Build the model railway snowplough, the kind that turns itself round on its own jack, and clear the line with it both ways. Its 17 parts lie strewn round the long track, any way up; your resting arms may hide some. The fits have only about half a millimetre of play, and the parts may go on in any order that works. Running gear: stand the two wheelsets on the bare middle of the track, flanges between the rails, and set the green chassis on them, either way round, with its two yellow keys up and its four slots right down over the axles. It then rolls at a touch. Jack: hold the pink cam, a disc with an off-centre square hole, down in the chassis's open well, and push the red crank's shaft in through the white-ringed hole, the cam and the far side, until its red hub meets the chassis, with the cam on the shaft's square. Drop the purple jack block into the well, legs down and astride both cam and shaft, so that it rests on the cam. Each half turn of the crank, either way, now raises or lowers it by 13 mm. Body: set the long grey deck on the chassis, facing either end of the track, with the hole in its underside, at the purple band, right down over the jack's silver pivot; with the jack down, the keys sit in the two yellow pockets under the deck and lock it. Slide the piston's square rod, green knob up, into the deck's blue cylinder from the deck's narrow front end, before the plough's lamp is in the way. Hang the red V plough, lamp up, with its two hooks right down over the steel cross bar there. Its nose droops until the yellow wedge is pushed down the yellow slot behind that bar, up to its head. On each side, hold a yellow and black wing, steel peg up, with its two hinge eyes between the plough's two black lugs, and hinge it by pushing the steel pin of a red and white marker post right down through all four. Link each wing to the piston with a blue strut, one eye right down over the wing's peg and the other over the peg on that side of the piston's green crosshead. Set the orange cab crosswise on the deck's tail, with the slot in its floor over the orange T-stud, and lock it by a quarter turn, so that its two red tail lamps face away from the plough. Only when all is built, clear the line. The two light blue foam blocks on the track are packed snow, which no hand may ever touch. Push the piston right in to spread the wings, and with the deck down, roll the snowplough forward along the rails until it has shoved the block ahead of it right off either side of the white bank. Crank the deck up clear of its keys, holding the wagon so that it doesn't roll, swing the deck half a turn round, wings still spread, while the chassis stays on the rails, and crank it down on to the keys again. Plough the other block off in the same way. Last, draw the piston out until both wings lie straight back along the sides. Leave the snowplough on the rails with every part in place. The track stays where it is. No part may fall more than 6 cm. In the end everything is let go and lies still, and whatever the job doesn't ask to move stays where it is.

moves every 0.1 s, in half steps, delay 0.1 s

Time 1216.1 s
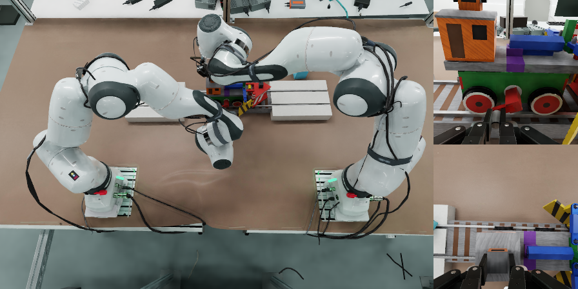C569 R492735417500599514600500504029e592639347 L501768398499543590600499501013e425647349

R502496496 L516468502
L516476502
L516488502
R502504498 L510498502
R500506500 L508506500
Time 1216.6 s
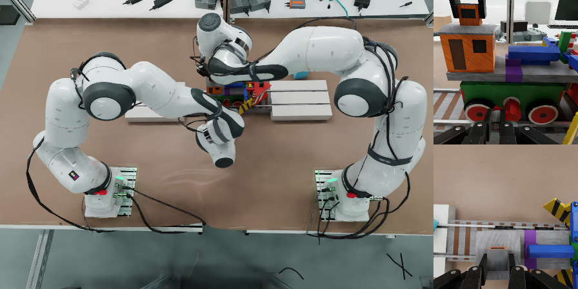C569 R492734416500599514600500504029e593639347 L502763398498542591600499502013e423644347

R500506500 L508506500
R500506500 L508506500
R500506500 L508506500
R500504500 L508506500
R500504500 L508506500
L506506500
L506506500
L506506500
L506506500
R498500504 L504506502
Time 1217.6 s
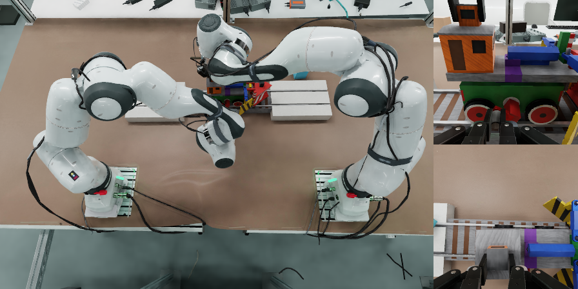C569 R492735416500599514600499504029e593639347 L502763398499542591600500501013e424645347

R496498504 L502506502
R496496506 L500506502
R496496504 L498506500
R496496504 L496506500
R496496502 L496506500
